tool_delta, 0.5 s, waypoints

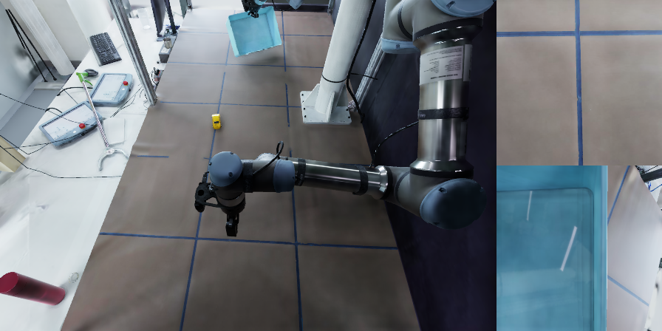R 10 772 1747, -31 72 62, -32 -69 65, 5. L -39 777 343, 4 100 4, 9 -5 100, 87. Camera 1012, 0 81 58, 100 0 0

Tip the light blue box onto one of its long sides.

R474516494474485513496
